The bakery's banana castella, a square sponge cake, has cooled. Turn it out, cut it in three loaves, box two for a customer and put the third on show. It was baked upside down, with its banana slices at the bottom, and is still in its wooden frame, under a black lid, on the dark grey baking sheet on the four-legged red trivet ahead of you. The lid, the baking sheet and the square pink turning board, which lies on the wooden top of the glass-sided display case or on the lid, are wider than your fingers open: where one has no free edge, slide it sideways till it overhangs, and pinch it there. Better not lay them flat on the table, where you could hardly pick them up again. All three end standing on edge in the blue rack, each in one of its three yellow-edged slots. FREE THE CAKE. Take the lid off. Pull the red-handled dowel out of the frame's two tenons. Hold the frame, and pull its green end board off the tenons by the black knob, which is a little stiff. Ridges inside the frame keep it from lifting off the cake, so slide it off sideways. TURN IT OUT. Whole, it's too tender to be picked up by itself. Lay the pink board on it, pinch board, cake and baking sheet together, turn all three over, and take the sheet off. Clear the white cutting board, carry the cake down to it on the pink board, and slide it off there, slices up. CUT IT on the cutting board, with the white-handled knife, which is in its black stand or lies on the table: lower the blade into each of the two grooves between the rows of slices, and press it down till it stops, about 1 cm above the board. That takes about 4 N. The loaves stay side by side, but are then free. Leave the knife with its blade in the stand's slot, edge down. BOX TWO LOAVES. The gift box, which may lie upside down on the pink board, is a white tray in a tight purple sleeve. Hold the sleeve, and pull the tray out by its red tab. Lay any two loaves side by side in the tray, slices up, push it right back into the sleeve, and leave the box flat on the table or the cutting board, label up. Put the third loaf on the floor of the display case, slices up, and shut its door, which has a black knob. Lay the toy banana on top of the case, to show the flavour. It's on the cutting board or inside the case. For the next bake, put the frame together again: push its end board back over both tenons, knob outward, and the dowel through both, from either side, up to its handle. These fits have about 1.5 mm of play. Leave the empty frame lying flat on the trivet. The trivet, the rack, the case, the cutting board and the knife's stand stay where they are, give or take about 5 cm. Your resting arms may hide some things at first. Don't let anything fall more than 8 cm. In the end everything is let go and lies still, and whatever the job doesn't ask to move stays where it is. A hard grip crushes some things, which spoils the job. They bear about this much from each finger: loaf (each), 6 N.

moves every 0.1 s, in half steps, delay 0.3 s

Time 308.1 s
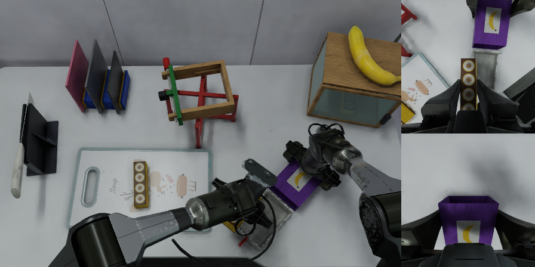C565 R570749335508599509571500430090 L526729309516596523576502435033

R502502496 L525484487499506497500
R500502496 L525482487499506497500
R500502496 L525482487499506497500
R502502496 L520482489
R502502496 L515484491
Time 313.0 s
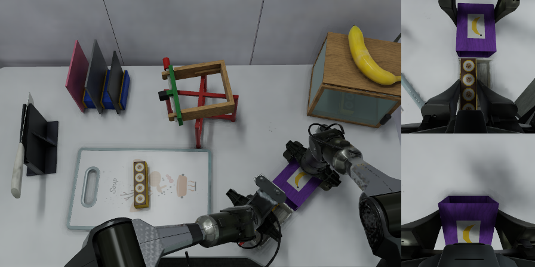C565 R570749335508599509571500430090 L537741309532588535572501430033

R500502496 L491514505
R502502496 L490514509
R502502496 L488512512
R502502496 L490508513
R500502496 L492508509
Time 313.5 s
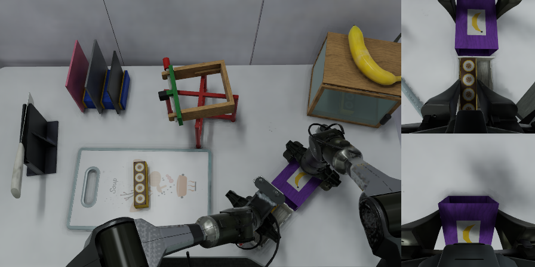C565 R570749335508599509571500430090 L537742308532588534571501430033

R500502496 L495506507
R502502496 L498504506
R502502496 L498504506500500500508
R502502496 L498504506500500500508
R500502496 L498504506500500500505
R500502496 L497504503
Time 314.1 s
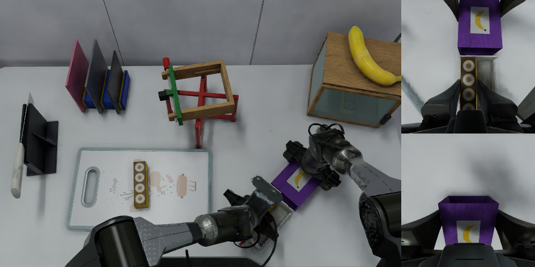C565 R570749335508599509571500430090 L535743309532588534572501430035

R502502496 L497504501
R502502496 L498504499
R502502496
R502502496
R502502496 L498482499
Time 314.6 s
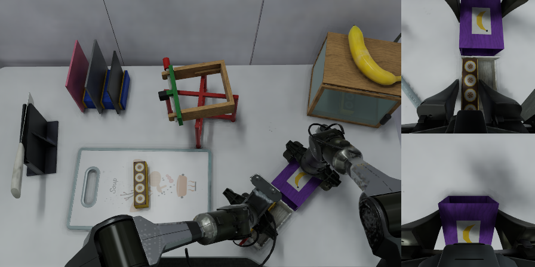C565 R570749335508599509571500430090 L535744310532588534572501430040

R500502496 L497462501
R500502496 L485450505499496502505
R502502496 L475446507500490500505
R502502496 L452452516498482499500
R502502496 L430462520496476500500
R502502496 L434476518495476502500
R502502496 L429482520495474502500
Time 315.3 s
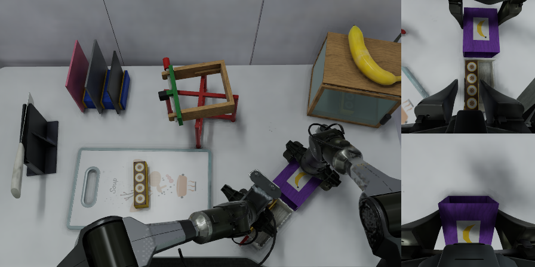C565 R570749335508599509571500430090 L534738311532588535572502430045

R500502496 L422484521495472502500
R500502496 L413484522493470501500
R500502496 L436490516495476502500
R502502496 L435492516497476501500
R502502496 L428494517497474501500
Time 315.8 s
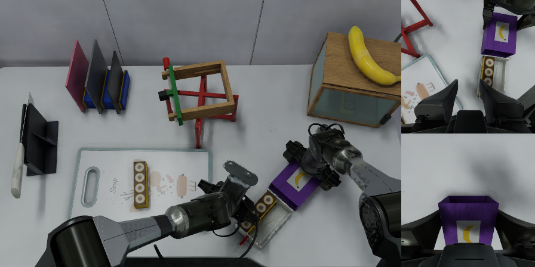C565 R570749335508599509571500430090 L519731315526589538582500443045

R502502496 L415492520497472501500
R502502496 L436492516497478501500
R502502496 L435494516497478501500
R502502496 L426494516499476502500
R500502496 L412496517499470502500
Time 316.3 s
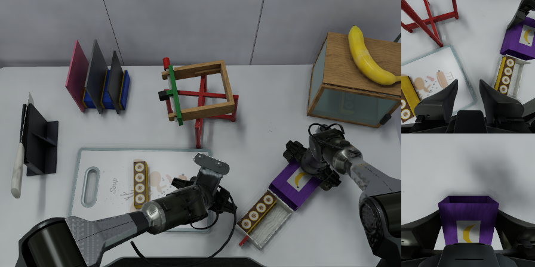C565 R570749335508599509571500430090 L504730318519590540591499458045

R500502496 L433496515499476502500
R502502496 L434496513499478502500
R502502496 L427496513501476503500
R502502496 L414496513501472503500
R502502496 L432496512501476503500
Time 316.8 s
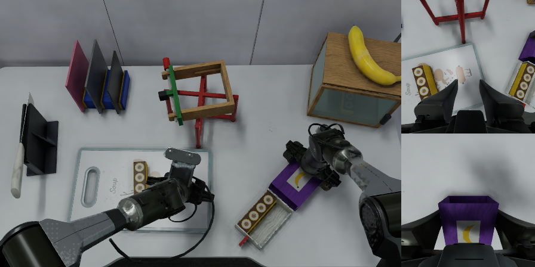C565 R570749335508599509571500430090 L491729321513590541596499472045

R502502496 L433496510501478503500
R500502496 L431496508501478503500
R500502496 L430496507501476503500
R502502496 L439498506501478503500
R502502496 L459498504502486501500
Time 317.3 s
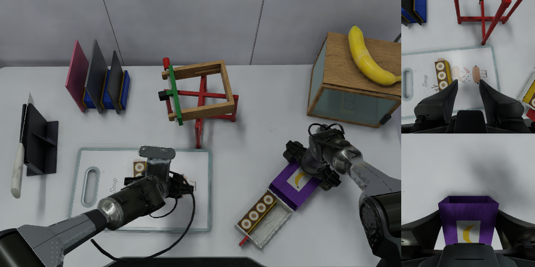C565 R570749335508599509571500430090 L478728324506590544599500486045

R502502496 L464498502499488502500
R502502496 L469498502499490502500
R502502496 L471496503502490501500
R500502496 L472498499499490502500
R500502496 L474498500499490502500
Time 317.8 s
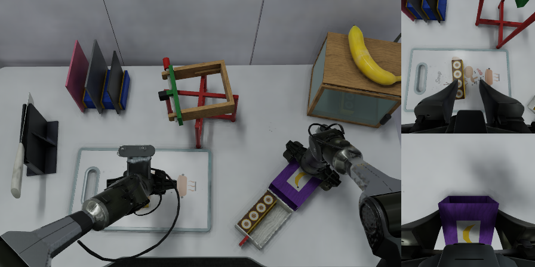C565 R570749335508599509571500430090 L467728325500589545600501499045

R502502496 L476498501499492502500
R502502496 L477500499499492502500
R502502496 L477500499499492502500
R502502496 L481500498499494502500
R502502496 L487498499
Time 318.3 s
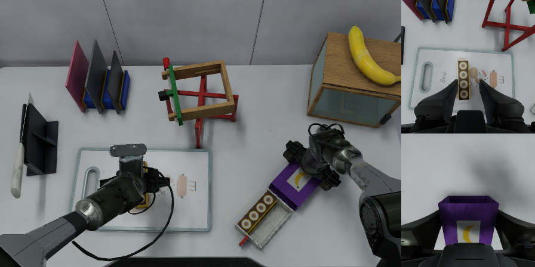C565 R570749335508599509571500430090 L462727325498589545600501503045

R500502496 L492498499
R500502496 L494498498
R502502496 L494500498
R502502496 L494500498
R502502496 L494500498
R502502496 L496500498
R502502496
R500502496 L497522503502498501500
R500502496 L493542506
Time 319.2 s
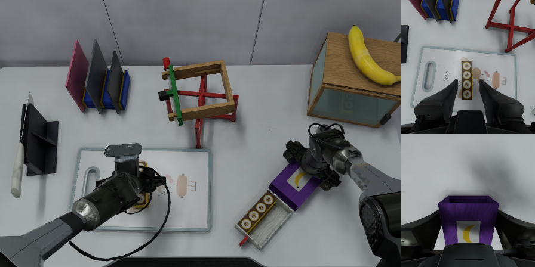C565 R570749335508599509571500430090 L460727325497589545600501506045

R502502496 L495556507
R502502496 L501556507499500497500
R502502496 L507546505
R502502496 L507538503
R502502496 L506532502
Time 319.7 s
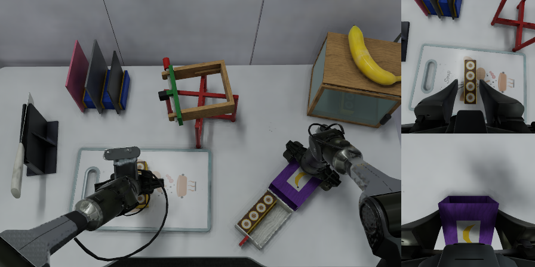C565 R570749335508599509571500430090 L458732325494589545600503508045

R500502496 L506530502
R500502496 L506530501
R502502496 L506528501
R502502496 L504520500
R502502496 L505514498
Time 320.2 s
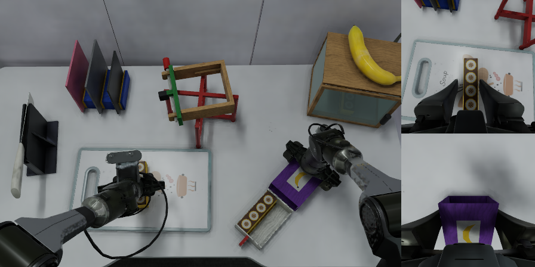C565 R570749335508599509571500430090 L458739326494589546600502508045

R502502496 L505510498
R502502496 L505508498
R500502496 L505508498498500499488
R500502496 L505508498498500499488
R502502496 L503506499498500499493
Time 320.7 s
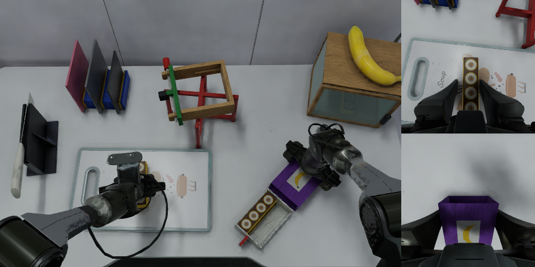C565 R570749335508599509571500430090 L458741326495589546600502508045

R502502496
R502502496
R502502496
R502502496
R502502496
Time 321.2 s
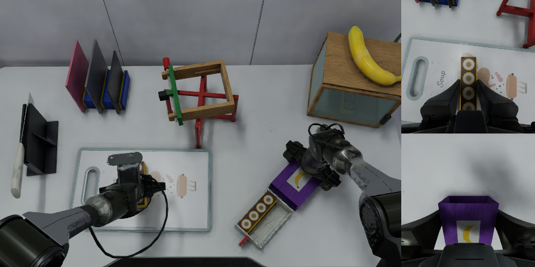C565 R570749335508599509571500430090 L458742326494589546600502509034

R502502496 L502482501
R500502496 L502462501
R500502496 L502446501
R502502496 L504434502
R502502496 L520444498501506503500
R502502496 L540456493498512504500
R502502496 L564468488498518506500
R502502496 L578474485496520505500
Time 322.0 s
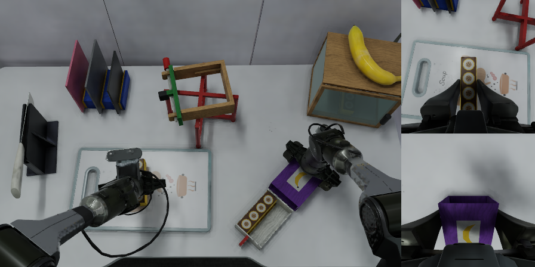C565 R570749335508599509571500430090 L459736326496590544600501508034

R500502496 L572482485496518505500
R500502496 L573484481493520506500
R502502496 L576484480494520508500
R502502496 L580484480494522508500
R502502496 L581484478495522507500
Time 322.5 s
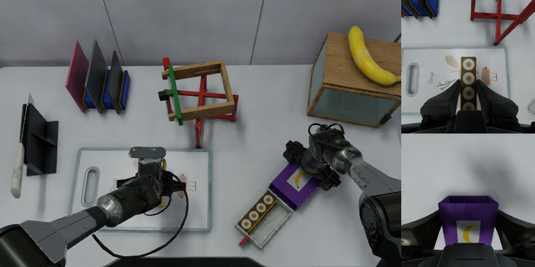C565 R570749335508599509571500430090 L471732325499590543600503496034

R502502496 L582486476493524506500
R502502496 L580484475493524506500
R502502496 L581484473495524507500
R500502496 L582484472495524507500
R500502496 L580486471495524507500
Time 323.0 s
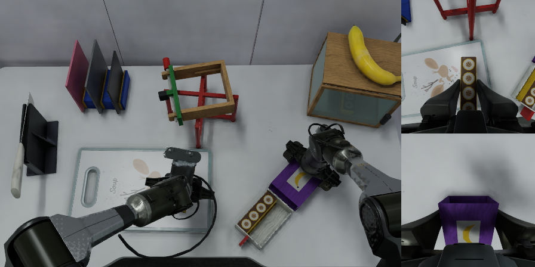C565 R570749335508599509571500430090 L490730321502592538597507478034

R502502496 L579486468495524507500
R502502496 L579484466496524505500
R502502496 L578484466498524506500
R502502496 L578482464498526506500
R502502496 L579482462498528506500
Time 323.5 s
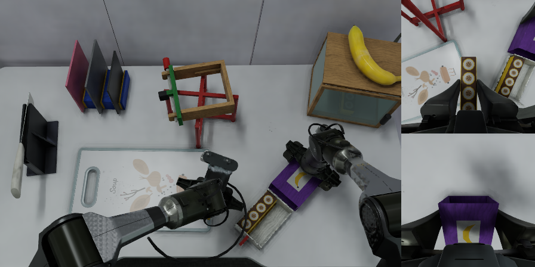C565 R570749335508599509571500430090 L508730317505594535592509462034

R500502496 L575482462498526506500
R500502496 L571482461498526506500
R502502496 L564482462498524504500
R502502496 L556482465498522504500
R502502496 L546484469499518502500
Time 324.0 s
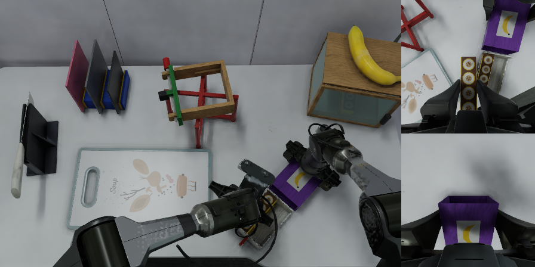C565 R570749335508599509571500430090 L525729311508594532583511445034

R502502496 L535484474499514502500
R502502496 L527484477499512502500
R502502496 L524482480499510502500
R502502496 L519482482499508502500
R502502496 L516484483499508502500
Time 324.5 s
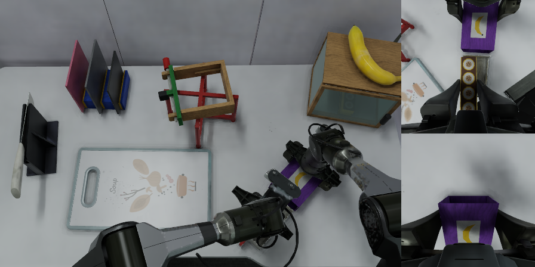C565 R570749335508599509571500430090 L536729306511595530575512434034

R500502496 L516484483500506500500
R500502496 L516484483500506500500
R502502496 L516482483500506500500
R502502496 L510482487
R502502496 L505482489
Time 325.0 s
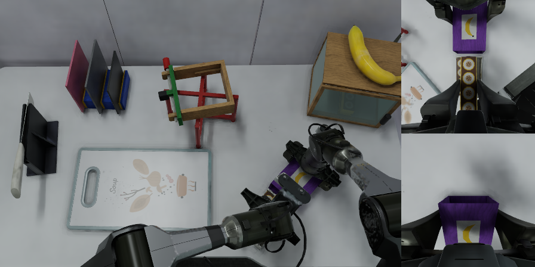C565 R570749335508599509571500430090 L540729304511595529571513431034

R502502496 L501484492
R502502496 L501484494
R502502496 L501486494
R500502496 L500488496
R500502496 L501490498
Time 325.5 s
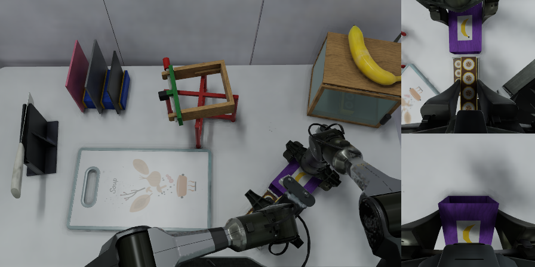C565 R570749335508599509571500430090 L541729302511595529569513429034

R502502496 L500492500
R502502496 L500494500
R502502496
R502502496
R502502496
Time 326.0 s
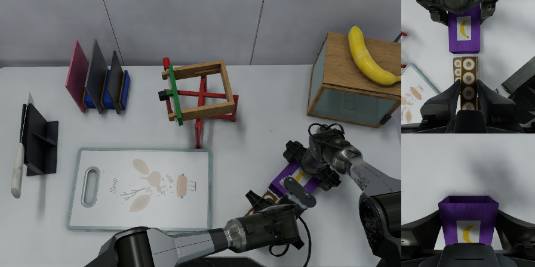C565 R570749335508599509571500430090 L541727302511595529569513429034

R502502496
R500502496 L500512500
R500502496 L500524500
R502502496 L501536498
R502502496 L501542498
R502502496 L503548499
R502502496 L503550499
R502502496 L502538501
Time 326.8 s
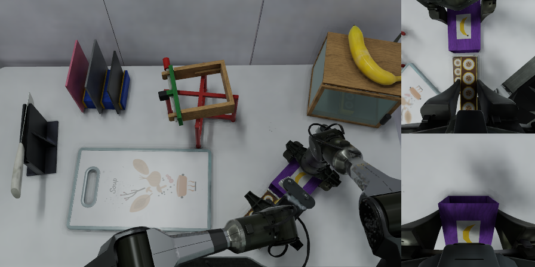C565 R570749335508599509571500430090 L541729301511595528569513429034

R502502496 L501526503
R500502496 L503518508
R500502496 L508514512
R502502496 L511512515
R502502496 L514508519
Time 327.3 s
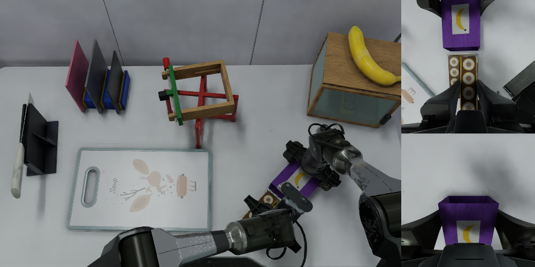C565 R570749335508599509571500430090 L541734301511595528569512429034

R502502496 L507504518
R502502496 L498504514
R502502496 L495508511505500498500
R502502496 L495512507509500495500
R500502496 L493514506510500491500
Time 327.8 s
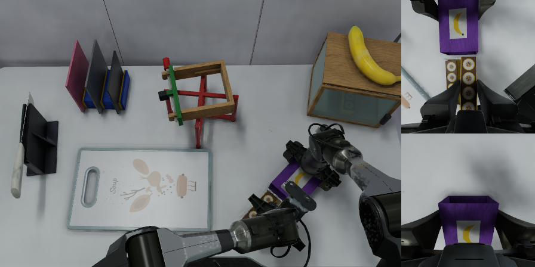C565 R570749335508599509571500430090 L544736302513595528569512429034

R500502496 L498510504512500488500
R502502496 L500510500513500486500
R502502496 L502510501514500487500
R502502496 L503508499514500487500
R502502496 L503506499513500486500
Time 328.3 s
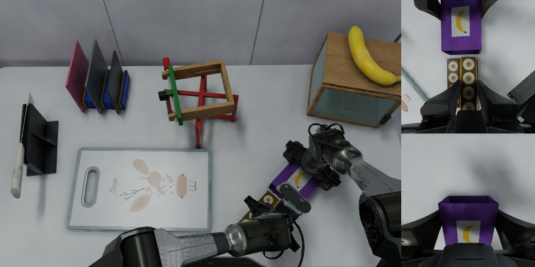C565 R570749335508599509571500430090 L542738303515593532569513429034

R502502496 L504502502508500491500
R502502496 L504498502505500493500
R502502496 L504502502
R502502496 L502510501
R500502496 L502510501500500496500
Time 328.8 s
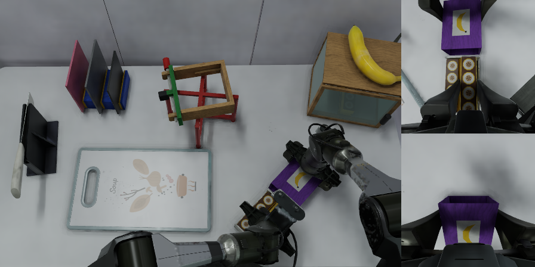C565 R570749335508599509571500430090 L542740302522589540570514430034

R500502496 L502512501496500494500
R502502496 L502512501494500493500
R502502496 L499510502492500492500
R502502496 L498510504492500492500
R502502496 L498508506491500492500
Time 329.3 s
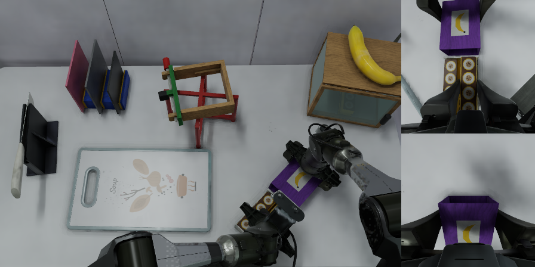C565 R570749335508599509571500430090 L543741302525588540570512430034

R502502496 L499506506491500490500
R502502496 L500504504491500490500
R500502496 L500504504494500493500
R500502496 L498502504
R502502496 L498502504
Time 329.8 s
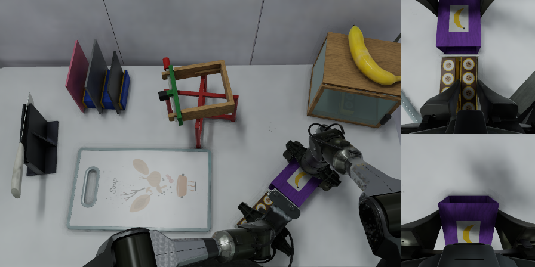C565 R570749335508599509571500430090 L543743302529589536571505430034

R502502496 L498502504
R502502496 L498502504498498499507
R502502496 L498502504498498499507
R502502496 L498502504500500500505
R502502496 L497502503
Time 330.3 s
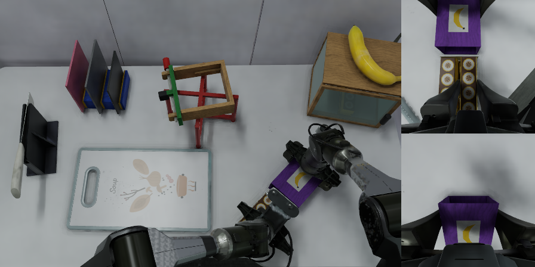C565 R570749335508599509571500430090 L543744302531589534571502430034

R502502496 L497502503
R500502496 L497502501
R500502496
R502502496
R502502496 L497482501
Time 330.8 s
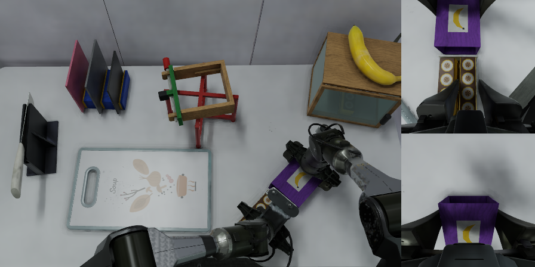C565 R570749335508599509571500430090 L543744302532589533571501430041

R502502496 L496464500
R502502496 L494446504
R502502496 L496438505
R502502496 L495442513498500499534
R502502496 L493448517496502500534
R500502496 L493472521494500504540
R500502496 L495490522492500508528
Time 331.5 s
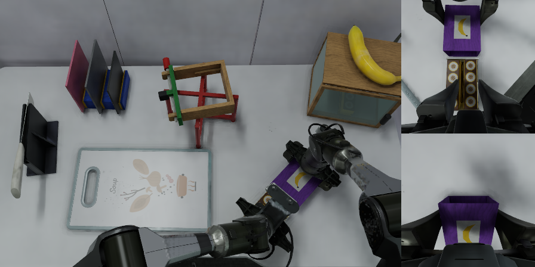C565 R570749335508599509571500430090 L542736303531589533571502429048

R502502496 L497498516492500508515
R502502496 L501510507493500506500
R502502496 L504518502495500507500
R502502496 L506520501496500505500
R502502496 L506520501
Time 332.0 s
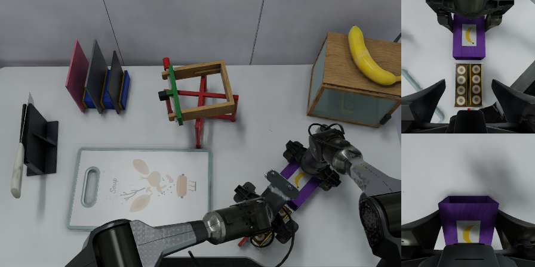C565 R570749335508599509571500430090 L540732307528591530571501429099

R502502496 L506518502496500505500
R502502496 L506516502
R500502496 L506510501
R500502496 L505506498
R502502496 L505504498
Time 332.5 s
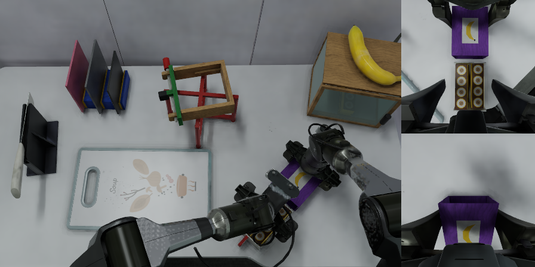C565 R570749335508599509571500430090 L540735308525593528571502429099

R502502496 L505502498
R502502496 L505502498
R502502496 L503500497
R502502496
R502502496
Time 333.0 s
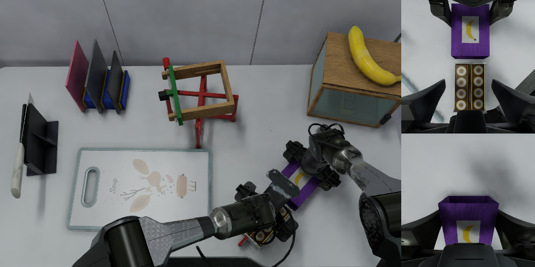C565 R570749335508599509571500430090 L540736308525593527571502430099

R502502496
R500502496
R500502496 L502522496
R502502496 L502542496
R502502496 L503552497
R502502496 L502554496
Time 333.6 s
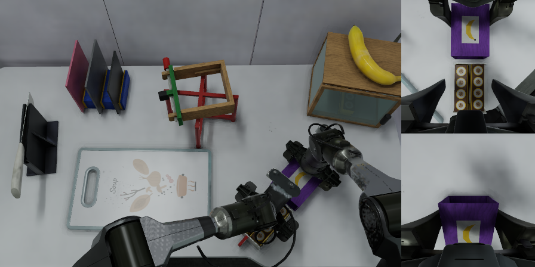C565 R570749335508599509571500430090 L541737308524593527571502430099

R502502496 L503548499
R502502496 L503542499
R502502496 L502528501
R502502496 L502514501
R500502496 L502504501
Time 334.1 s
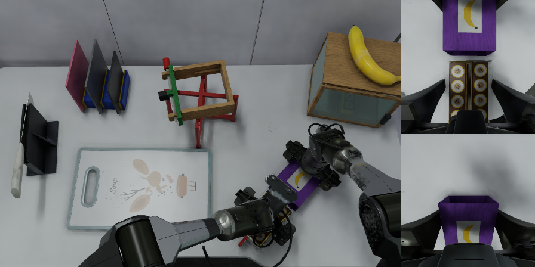C565 R570749335508599509571500430090 L541746307524594526571501429099

R500502496
R502502496 L502502501501502498471
R502502496 L502502501501502498471
R502502496 L500502500501502498484
R502502496 L500502500501502498488
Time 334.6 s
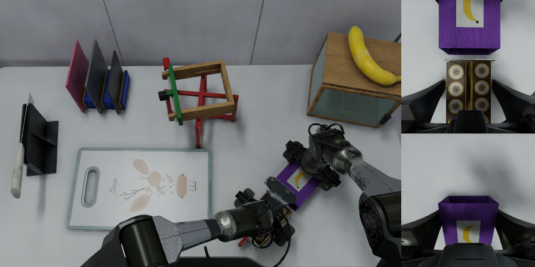C565 R570749335508599509571500430090 L541748307524594526571501429093

R502502496 L500502500500502500488
R502502496 L500502500500502500488
R502502496
R500502496
R500484496 L498490499505506493490
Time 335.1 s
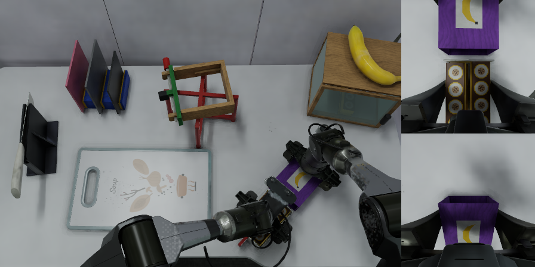C565 R570749335508599509571500430090 L541748307525593526571501429083

R502466496 L496478498512510488490
R502452496 L496466498516514483490
R502436501 L496458500519518482490
R503428508 L497448501519518480490
R503424514505498498490 L502438501519518476490
R501440513505498498490 L507440503516514477490
R501458513505496498490 L509448504513510479490
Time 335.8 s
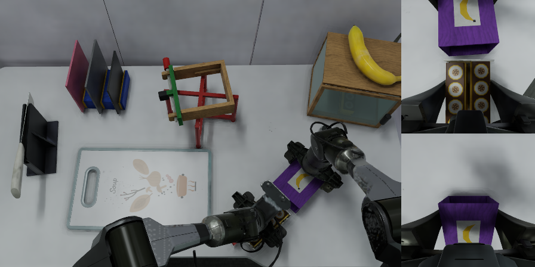C565 R570745333508600505570498428090 L539746306535589530563502422083

R502470512505496498490 L507454505512506483490
R501474513505496498490 L506460507508504486490
R501474513507496499490 L505466509505500489490
R501474513507496499490 L505472509503498493490
R502478512504496500490 L505474509502496494490
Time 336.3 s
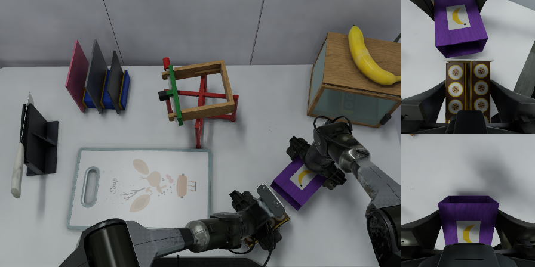C565 R570740333508600505569498428090 L539740305548581533554503416083

R501486507 L505476509502496494490
R503494503 L505476509502496494490
L503480508
L502488505
L502494505
